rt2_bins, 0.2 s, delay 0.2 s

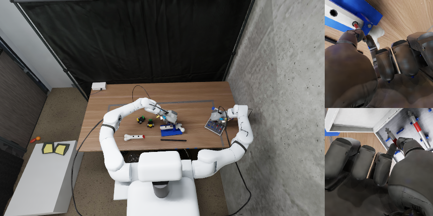R 493 -482 68, 20 -31 -93, -58 -80 14, 4, tips -55 -157 227, -54 -168 228, -30 -144 134, -9 -147 131, 10 -154 123. L 466 -91 130, 26 -1 -97, 0 -100 1, 5, tips -55 160 219, -55 174 221, -30 153 127, -9 155 123, 10 161 115. Camera -190 -2 1392, 54 -2 -84, -5 -100 -1

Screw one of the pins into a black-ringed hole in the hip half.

0 128 128 128 128 128 128 251 128 128 128 128 128 128 128 128 128 128 128 128 128 128 128 128 128 128 128 128 112 208 128 128 128 128 128 128 128 128 128 128 128 128 128 128 128
